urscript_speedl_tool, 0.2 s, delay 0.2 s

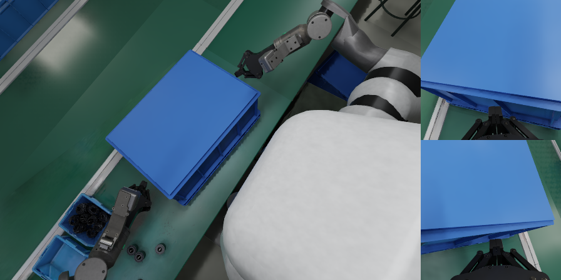R 85 710 371, -77 60 -22, -56 -47 68, 0. L -185 700 30, 22 60 77, 93 12 -36, 0. Camera 889, 0 98 22, 100 0 0

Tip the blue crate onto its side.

speedl(in_tool([0.018, 0.112, 0.016, -0.13, 0.12, -0.04]), a=5) # right
rq_move(255) # right
speedl(in_tool([0.047, -0.099, -0.001, 0.09, -0.01, 0.08]), a=5) # left
rq_move(255) # left
